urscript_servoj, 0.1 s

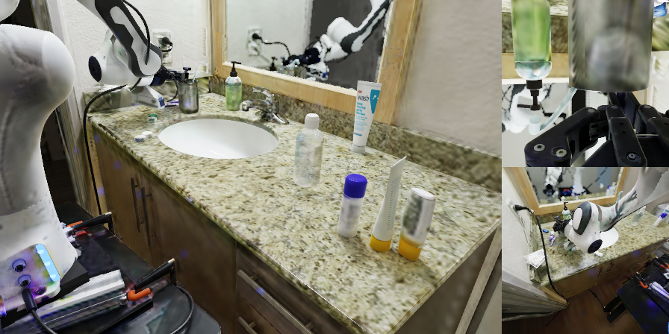R joints 53 38 -16 -101 -129 138 155, 683 441 133, 98 12 -15, -12 99 1, 12. Camera -92 -580 377, 67 60 -43, 67 -74 2
servoj([0.9332, 0.6679, -0.2741, -1.7608, -2.2577, 2.4090, 2.7091])
rq_move(221)

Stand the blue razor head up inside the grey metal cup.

servoj([0.9330, 0.6680, -0.2741, -1.7605, -2.2577, 2.4090, 2.7076])
rq_move(243)
